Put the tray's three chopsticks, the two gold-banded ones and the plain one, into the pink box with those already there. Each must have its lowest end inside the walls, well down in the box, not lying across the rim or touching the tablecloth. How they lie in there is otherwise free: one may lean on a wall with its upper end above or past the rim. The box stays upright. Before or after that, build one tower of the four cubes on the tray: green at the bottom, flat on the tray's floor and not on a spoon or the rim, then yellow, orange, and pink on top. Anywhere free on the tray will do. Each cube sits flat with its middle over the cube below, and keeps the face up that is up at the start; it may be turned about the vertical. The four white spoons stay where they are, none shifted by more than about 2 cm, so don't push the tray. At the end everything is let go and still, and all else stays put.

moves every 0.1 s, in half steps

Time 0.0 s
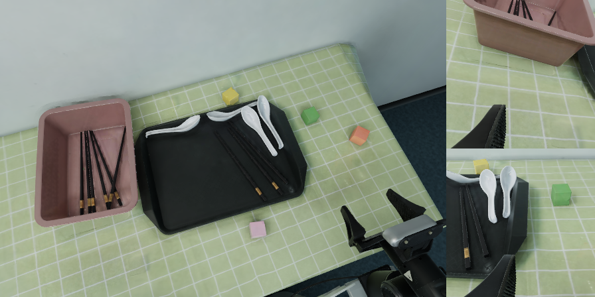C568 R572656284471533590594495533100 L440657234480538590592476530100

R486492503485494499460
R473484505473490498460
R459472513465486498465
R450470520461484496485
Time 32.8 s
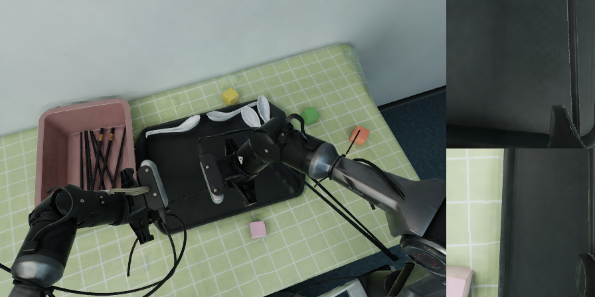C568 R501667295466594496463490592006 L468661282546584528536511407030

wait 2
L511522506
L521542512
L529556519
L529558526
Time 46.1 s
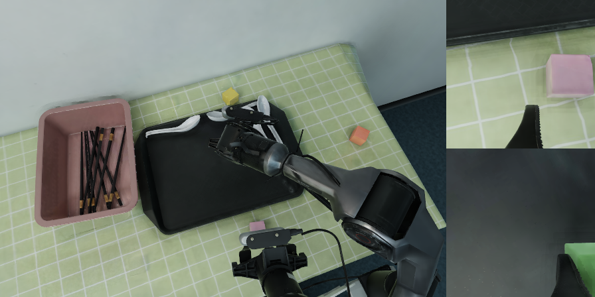C568 R508681322511594531598495481032 L521675265490582556599502514061

R502544524
R496538511
R494536504
R498528499
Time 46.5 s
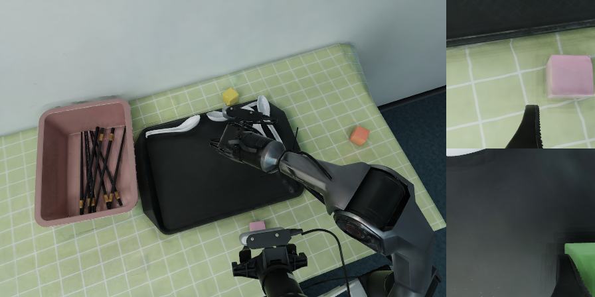C568 R508685324510594532598496482032 L521675265490582556599502514061

R501520498
R501514498498498499529
R501510498500498500529
R501510498500498500523
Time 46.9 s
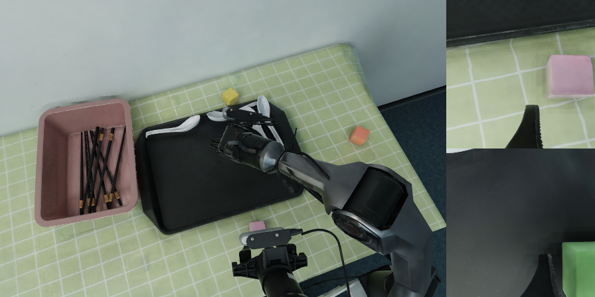C568 R508687325510594532598496482057 L521675265490582556599502514061

R499510497
R499508497
R501506498
R501504498
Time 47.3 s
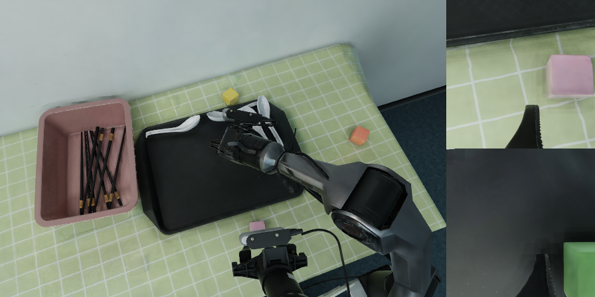C568 R508688324510594532598496483059 L521675265490582556599502514061

R500468504501494498500
R500434513501490498500
R497426537504476501500
R496430556505464504500
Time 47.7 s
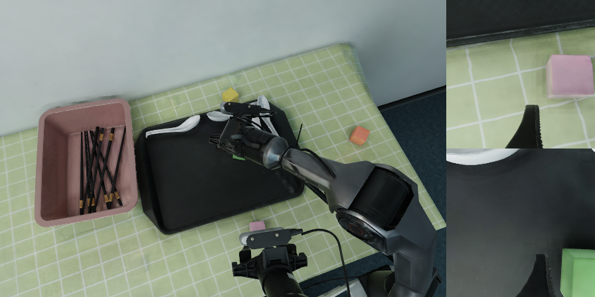C568 R508681328507594533600495491059 L521675265490582556599502514061

R496452567507456505500
R494466568507452505500
R488472572509450505500
R485476574511448506500
